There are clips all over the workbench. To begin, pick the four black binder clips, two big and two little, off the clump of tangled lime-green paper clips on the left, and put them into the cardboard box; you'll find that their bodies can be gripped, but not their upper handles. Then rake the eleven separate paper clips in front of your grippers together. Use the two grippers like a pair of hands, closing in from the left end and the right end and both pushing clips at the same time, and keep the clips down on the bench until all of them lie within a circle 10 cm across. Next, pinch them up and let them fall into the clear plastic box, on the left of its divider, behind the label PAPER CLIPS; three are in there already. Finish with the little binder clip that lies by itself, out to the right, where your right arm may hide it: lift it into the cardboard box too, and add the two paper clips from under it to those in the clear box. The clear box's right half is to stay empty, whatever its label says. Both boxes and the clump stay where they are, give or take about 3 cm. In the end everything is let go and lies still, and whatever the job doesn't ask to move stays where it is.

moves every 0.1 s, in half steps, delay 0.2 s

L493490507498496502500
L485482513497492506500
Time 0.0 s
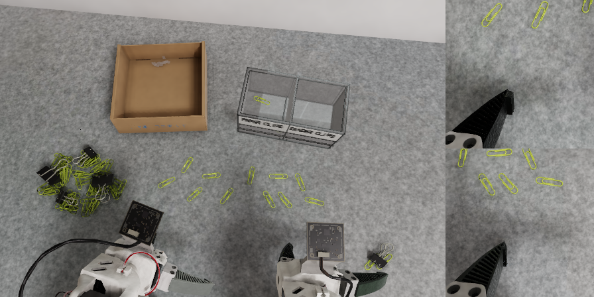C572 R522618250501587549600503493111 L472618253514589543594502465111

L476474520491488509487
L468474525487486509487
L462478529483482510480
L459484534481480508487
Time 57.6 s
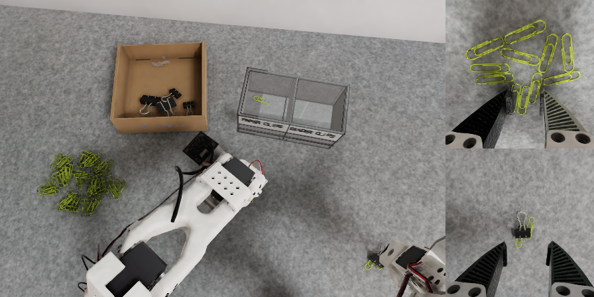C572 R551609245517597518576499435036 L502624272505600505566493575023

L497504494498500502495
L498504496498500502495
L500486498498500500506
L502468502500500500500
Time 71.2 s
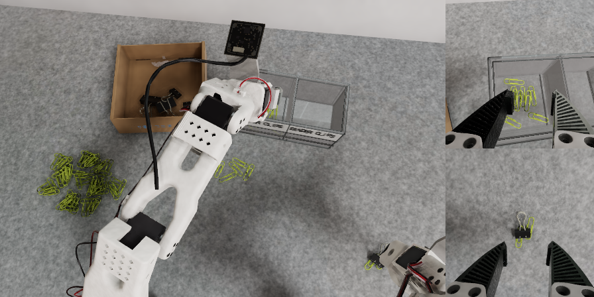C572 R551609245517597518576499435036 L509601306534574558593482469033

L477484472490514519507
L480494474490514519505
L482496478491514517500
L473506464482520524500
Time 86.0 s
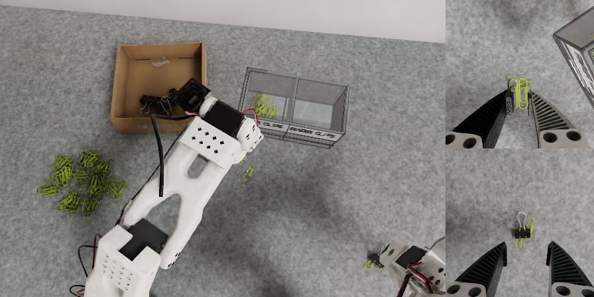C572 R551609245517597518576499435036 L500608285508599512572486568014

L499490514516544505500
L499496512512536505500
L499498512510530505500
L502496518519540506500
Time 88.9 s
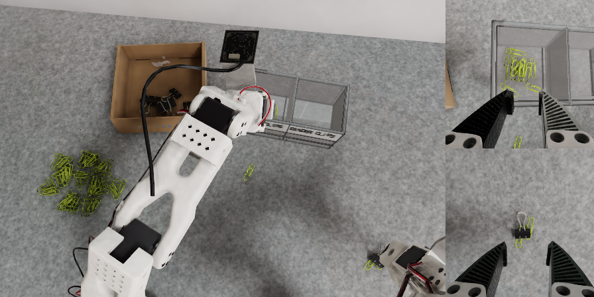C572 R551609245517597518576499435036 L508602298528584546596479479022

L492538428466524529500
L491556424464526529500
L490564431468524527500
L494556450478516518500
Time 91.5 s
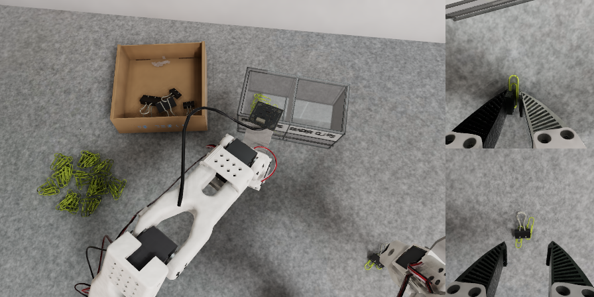C572 R551609245517597518576499435036 L506624278510599511591496459006

L507456507506500495500
L507464509507500493500
L507480507508500495500
L505486506506500495500
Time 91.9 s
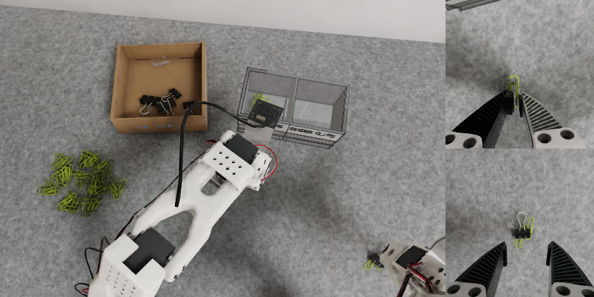C572 R551609245517597518576499435036 L505621277507599508591497459006

L505486506506500495500
L505486506
L505486506
L502492504
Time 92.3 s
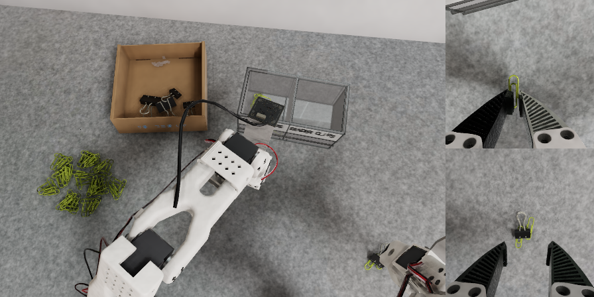C572 R551609245517597518576499435036 L505620277508599509591496459006

L502494502
hold
hold
hold
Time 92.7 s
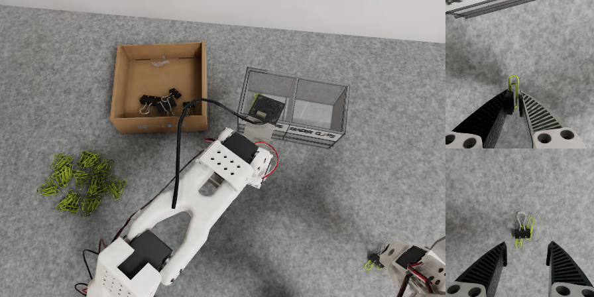C572 R551609245517597518576499435036 L505619278509599510591496459006

hold
L499484506
L495466509
L494452519
L494448523502496500500
L495448535515490489500
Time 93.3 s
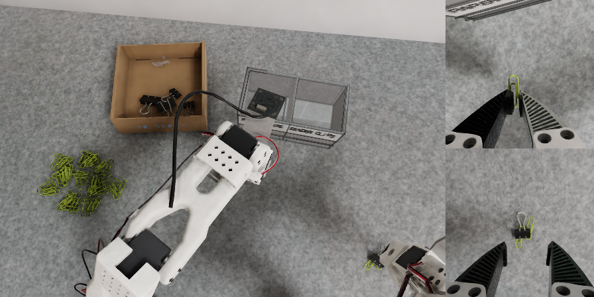C572 R551609245517597518576499435036 L505614279509599510591496459006

L492450545526484482500
L489466537521486486500
L492486527513490491500
L502494542519488486500
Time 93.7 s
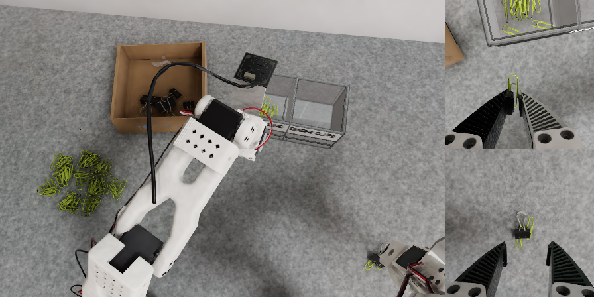C572 R551609245517597518576499435036 L503603286515596522593494465006

L508494564530484479500
L518506567534488477500
L528516562534496479500
L526516546527498484500
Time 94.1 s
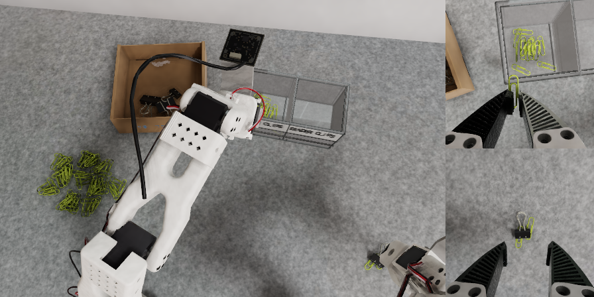C572 R551609245517597518576499435036 L504600296525587542594488469006

L521514534519500488500
L512506519511500493514
L502506504502500498513
L500504500500500500510
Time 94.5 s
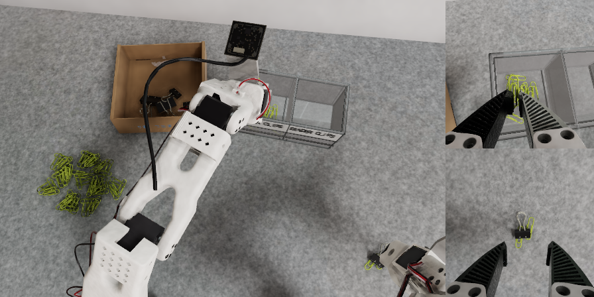C572 R551609245517597518576499435036 L509601305533574558593483468008

L500508500
L500506500
L500506498
hold
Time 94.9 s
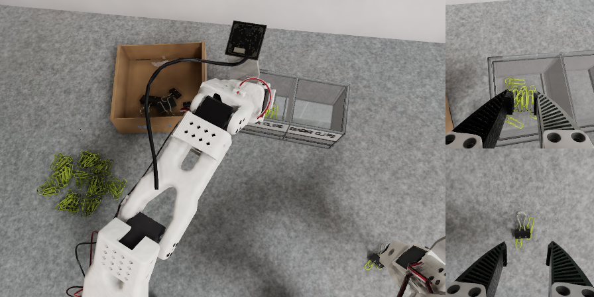C572 R551609245517597518576499435036 L509601306534573559593483467019

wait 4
R500504500500498500500 L489492491496498502500
R500508502500494500500 L480484480492498505500
R500510504500492498500 L474484476492496505500
R496514504498490500500 L470494477490494505500
R497520506496490500500 L468504475489496507500
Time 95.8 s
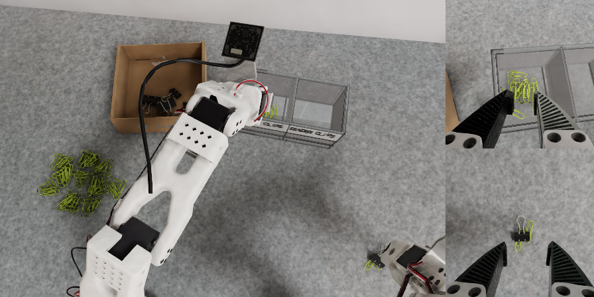C572 R552609246519596520577498436036 L507600303532576556593484468019

R499522506498490500500 L466500475489496507500
R496522502496492502500 L444508457479492514500
R494520501496494502500 L426512438471490517500
R496518500498494502500 L413518425466486519500
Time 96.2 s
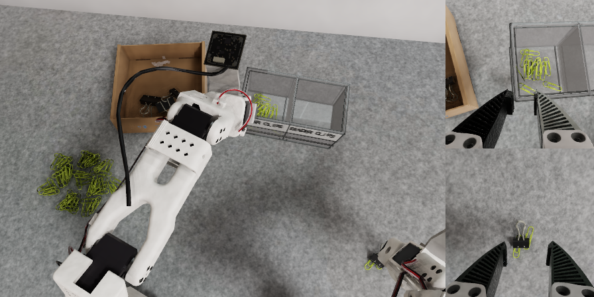C572 R553611246520596521580497440036 L500601298526582550595486473019

R496518500 L407520420462486519500
R496516500 L404520418460486520500
R494516499 L406520418459486518500
R494514499 L415520425463488513500
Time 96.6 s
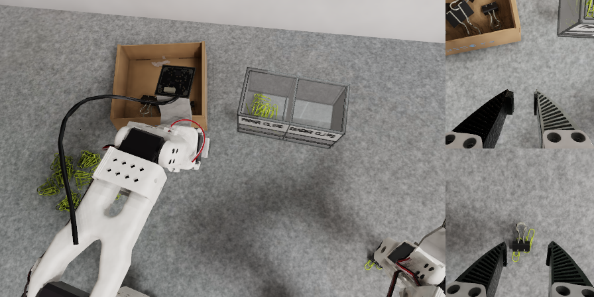C572 R553614247520596521581496441036 L482604282510595529599494486019

R496514498 L422518431467488509500
R496512498498498502500 L445510451476492504500
R494512497 L467506469484494501500
R496508498 L485502487494498501500
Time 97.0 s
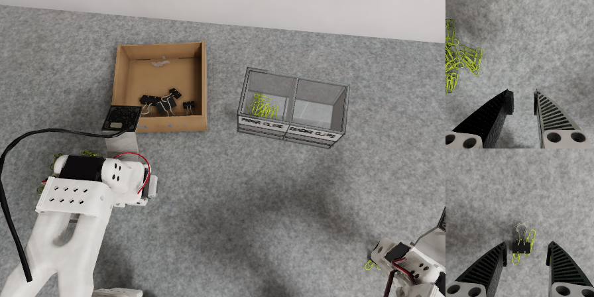C572 R553616247519596521581496441036 L466608268500600505600500495019

R496506498 L495500494
R496504498
R496504500
R498504500
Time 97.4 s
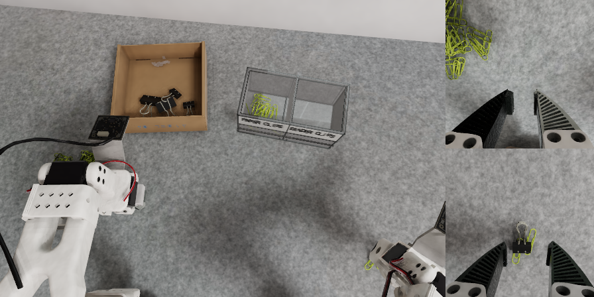C572 R552616246519596520581496441036 L463609265500600500600500497019

hold
hold
hold
R498508496500504502500
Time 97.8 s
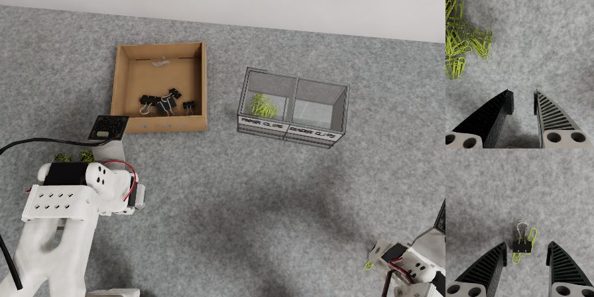C572 R552617246519596520581497441036 L463609265500600500600500497019

R497514492500508502500
R497522492500506502500
R497526494
R498524496
R498520498
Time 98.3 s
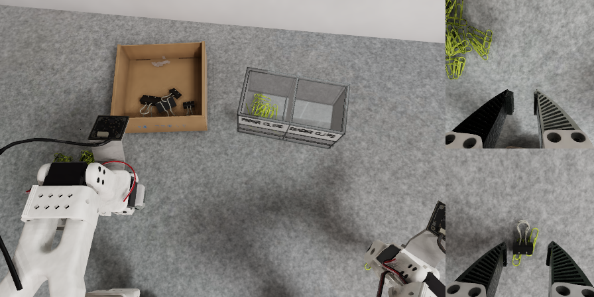C572 R552620246519596520581497441036 L463609265500600500600500497019

R500510498500504500474
R500504496500504502474
R502500498500502500482
R500500498500502500492
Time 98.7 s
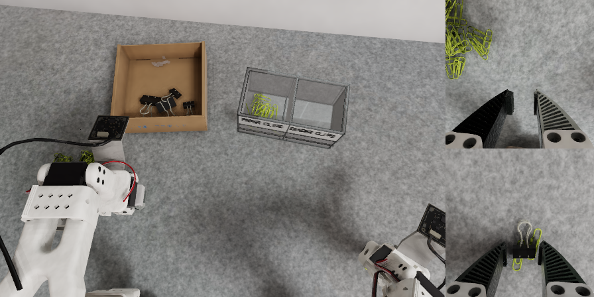C572 R551623246518596520581497441024 L463609265500600500600500497019

R500500498500502500492
R502500498500502500492
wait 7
R500482504
R499462508498498502490
R495454509489496515490
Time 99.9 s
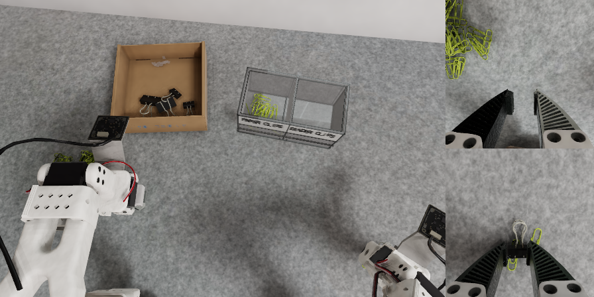C572 R551623245518597519580497441019 L463609265500600500600500497019

R497452508482496522490
R482454520478486522490
R468456527478478522490
R444470545487458509490
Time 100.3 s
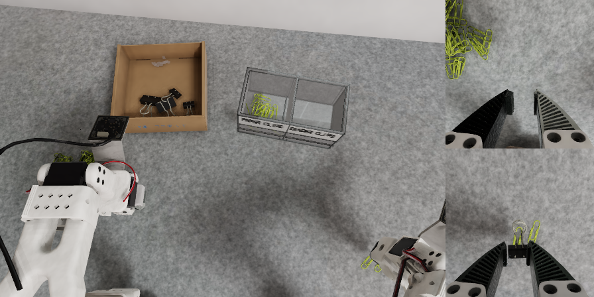C572 R550615245505600508581501441019 L463609265500600500600500497019

R423486559496444500490
R407492564498436498490
R406492567498434498490
R406494567500434498490
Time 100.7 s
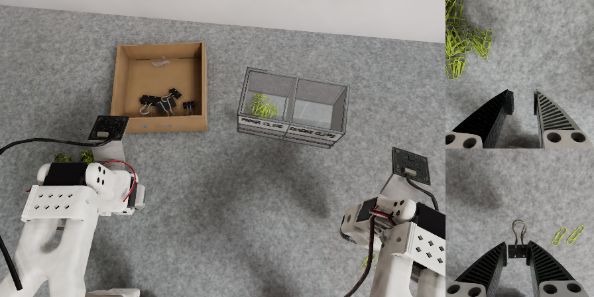C572 R537610255498600500595502469019 L463609265500600500600500497019

R406494567502434498490
R409492560500444498490
R415492556500452500490
R426494547502466500490
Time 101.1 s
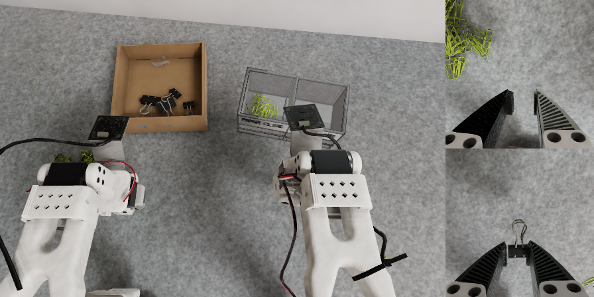C572 R518609268499600499599501513019 L463609265500600500600500497019

R435496540502476500490
R439496536508482501490
R439494534514486505490
R435494536525492510490
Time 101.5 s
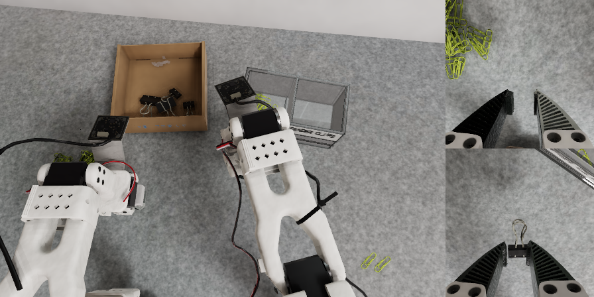C572 R504609278500600499594500535019 L463609265500600500600500497019

R429496538535498515490
R422498545540504523490
R418502545541506527490
R427500555545502530490
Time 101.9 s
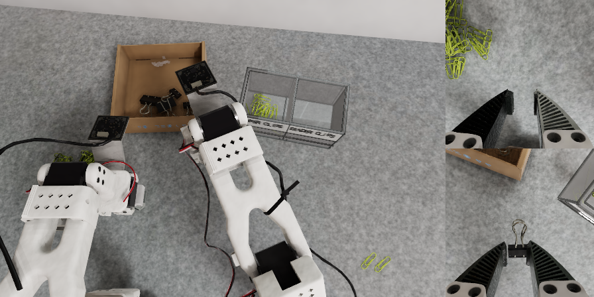C572 R492608286492598519593501537019 L463609265500600500600500497019

R435492562549500530490
R451502561544500526490
R459504558544498524490
R468510549540498521490
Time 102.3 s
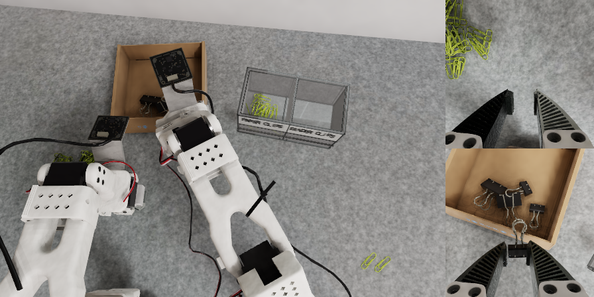C572 R478608299473582551593509535019 L463609265500600500600500497019

R475526540534498517490
R484532522519498510490
R492534505504498504490
R494518499500498500514
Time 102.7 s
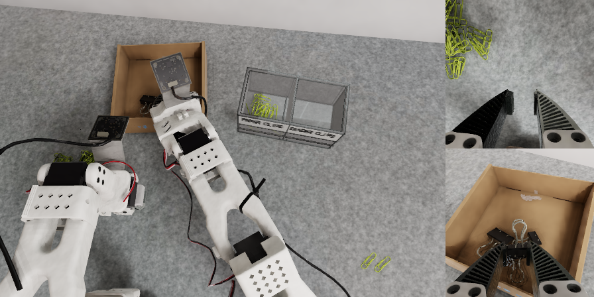C572 R473611309462560570591513538019 L463609265500600500600500497019

R494506499500498500509
R494498499502498502507
R496498498
R496498498
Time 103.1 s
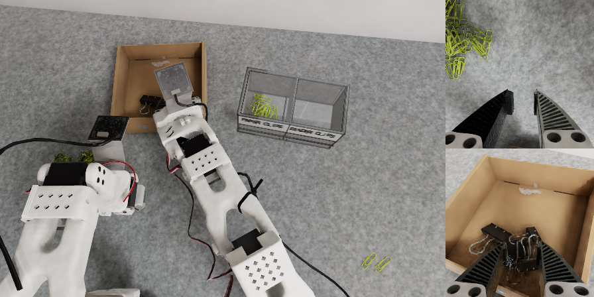C572 R472615309462560570591513538027 L463609265500600500600500497019

R494498499
R496496498
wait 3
R501484494498500498500
R505466488
R508456481487500493500
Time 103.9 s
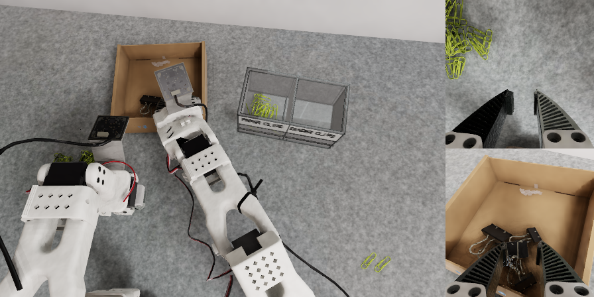C572 R472615309462560571591513539027 L463609265500600500600500497019

R510466475475500486500
R511478471475498486500
R511484467479498488500
R517494470479500488500
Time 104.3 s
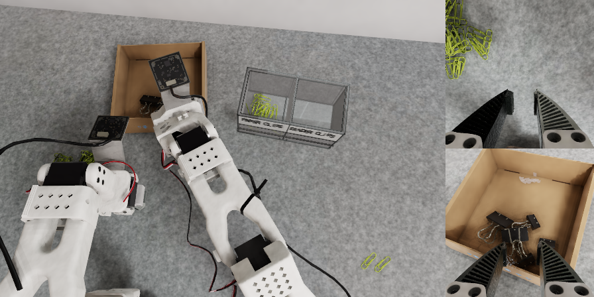C572 R474609304466571562592511537027 L463609265500600500600500497019

R520496476481504490500
R535498467471510489500
R550498455463514485500
R553494459465516487500
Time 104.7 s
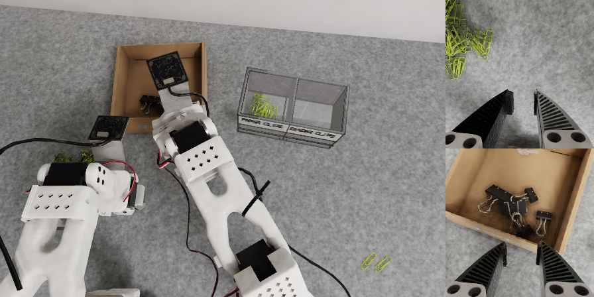C572 R478609297474584548593509535027 L463609265500600500600500497019

R551490467471518489500
R540490478481516494500
R529490487490512497500
R542496474477516492506
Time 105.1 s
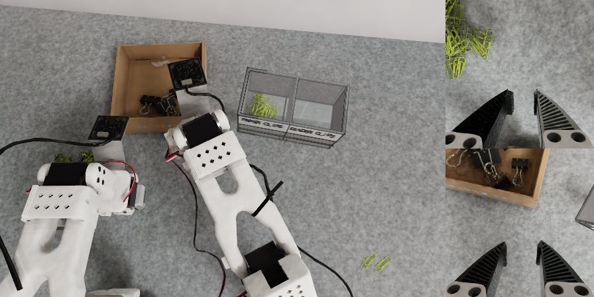C572 R486610289486595528597507525027 L463609265500600500600500497019

R557504459463522487506
R549500469479520494505
R535496483498514500500
R536500479504514502500
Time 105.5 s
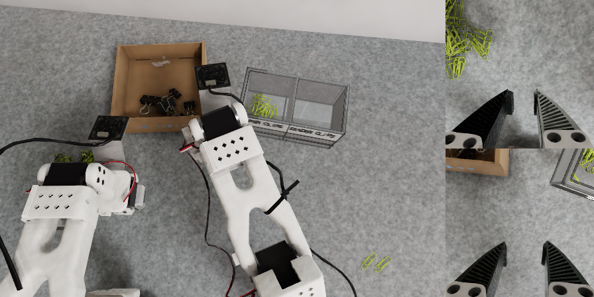C572 R495609282495599512599504512032 L463609265500600500600500497019

R540500476506514501500
R549502469506516501500
R555504467508516501500
R565506458510520501510
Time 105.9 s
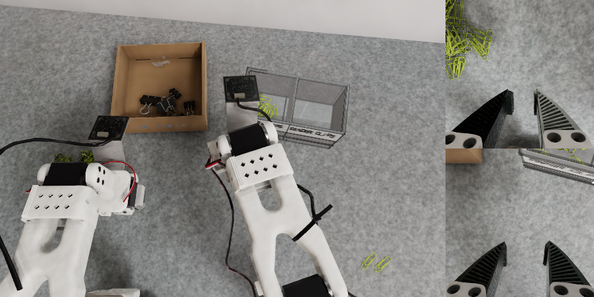C572 R502608278495599515600505503033 L463609265500600500600500497019

R570506452512522501510
R578508447512524499507
R583510444512526495500
R583510444511524493500
